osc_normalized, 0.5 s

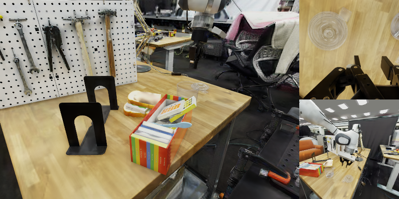R 591 -174 126, -5 26 -96, -23 94 27, 40. Camera 132 528 392, 65 -59 -48, -68 -74 -1

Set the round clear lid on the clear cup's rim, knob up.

[-0.030, -0.217, -0.024, -0.210, -0.056, 0.012, 0.08]
